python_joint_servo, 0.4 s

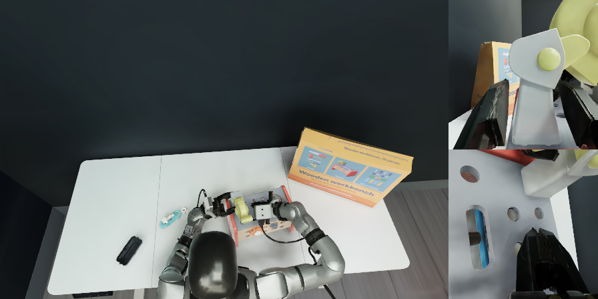R joints -28 -78 25 -12 24 -8 42, 295 -131 168, 41 69 -59, 82 0 57, 2. L joints -38 13 -25 27 -40 -22 -55, 306 -62 200, 19 -88 43, -98 -21 -1, 47. Camera -96 -23 1140, 56 -1 -83, -5 -100 -2
right.servo_j([-0.483, -1.365, 0.433, -0.210, 0.421, -0.135, 0.730])
right.gripper.move(0.002)
left.servo_j([-0.657, 0.230, -0.445, 0.469, -0.700, -0.386, -0.955])
left.gripper.move(0.047)

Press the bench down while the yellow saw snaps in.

right.servo_j([-0.500, -1.373, 0.431, -0.211, 0.438, -0.122, 0.756])
right.gripper.move(0.003)
left.servo_j([-0.627, 0.275, -0.437, 0.415, -0.724, -0.359, -0.966])
left.gripper.move(0.050)
